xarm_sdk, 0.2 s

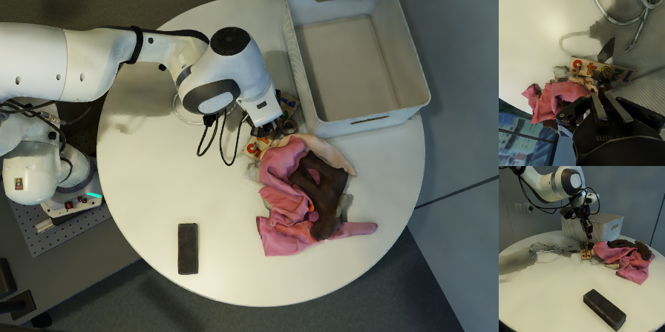R 532 -184 102, 19 -24 -95, 77 64 -1, 14. Camera 311 -468 1056, 12 22 -97, 89 -46 0
arm.set_servo_cartesian([531.6, -184.2, 102.4, -179.7, 17.8, 130.0])
arm.set_gripper_position(131)

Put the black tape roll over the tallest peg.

arm.set_servo_cartesian([547.5, -184.4, 94.9, -182.9, 11.1, 118.7])
arm.set_gripper_position(152)
